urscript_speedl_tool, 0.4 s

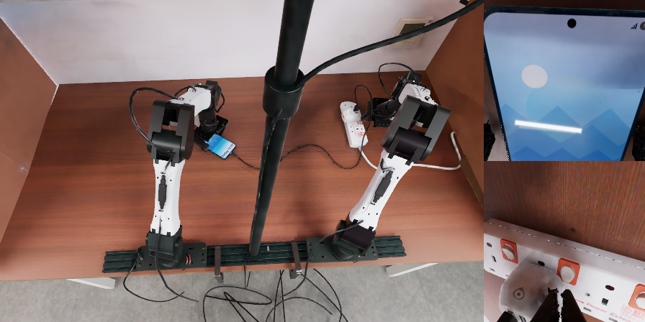R 448 825 656, -27 89 38, 3 40 -92, 0. L -123 867 591, 1 100 -2, 56 1 83, 87. Camera 881, -1 87 50, 100 1 0

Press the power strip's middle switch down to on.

speedl(in_tool([-0.005, 0.020, -0.057, -0.18, -0.08, 0.07]), a=5) # right
rq_move(255) # right
speedl(in_tool([-0.036, 0.015, -0.133, -0.20, 0.08, 0.01]), a=5) # left
rq_move(0) # left
